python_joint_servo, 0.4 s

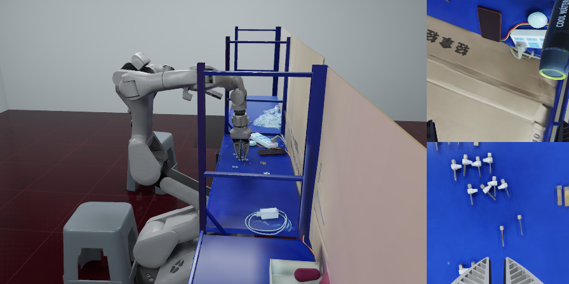R joints 18 -11 -109 -86 78 -67 22, 494 45 60, 7 9 -99, 99 -16 6, 13. L joints 115 13 -82 -166 34 -68 -62, 350 341 305, 92 1 -38, -14 94 -32, 119. Camera 550 -1761 798, -11 93 -34, 99 11 0
right.servo_j([0.308, -0.193, -1.904, -1.496, 1.353, -1.165, 0.382])
right.gripper.move(0.013)
left.servo_j([2.001, 0.227, -1.434, -2.902, 0.586, -1.188, -1.090])
left.gripper.move(0.119)

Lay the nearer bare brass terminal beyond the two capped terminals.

right.servo_j([0.352, 0.046, -2.090, -1.211, 1.104, -0.988, 0.832])
right.gripper.move(0.015)
